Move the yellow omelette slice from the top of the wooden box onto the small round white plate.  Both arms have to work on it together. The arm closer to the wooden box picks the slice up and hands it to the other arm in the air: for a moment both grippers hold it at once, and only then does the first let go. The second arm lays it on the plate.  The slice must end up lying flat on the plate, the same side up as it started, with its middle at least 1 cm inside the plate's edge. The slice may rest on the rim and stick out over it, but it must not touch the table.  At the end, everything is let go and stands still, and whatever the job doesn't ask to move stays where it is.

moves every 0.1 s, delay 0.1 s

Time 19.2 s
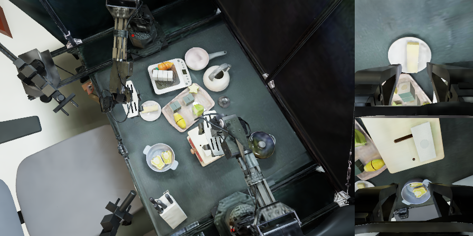C574 R525728292480598494481502598042 L464761337520598506523501403036

L500498499
hold
hold
hold
hold
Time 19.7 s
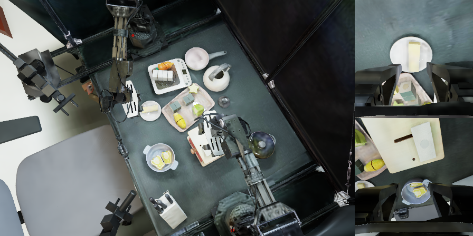C574 R525728292480598494481502598042 L464760336520598505523500403036

hold
hold
hold
hold
hold
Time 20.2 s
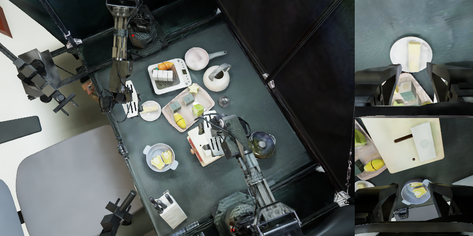C574 R525728292480598494481502598042 L464760336520598505523500403036

hold
hold
hold
hold
hold
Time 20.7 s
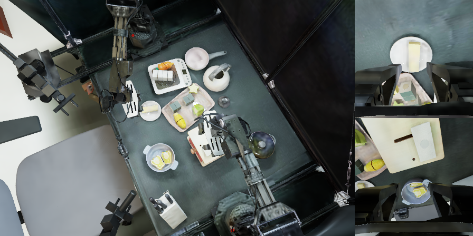C574 R525728292480598494481502598042 L464760336520598505523500403036

done
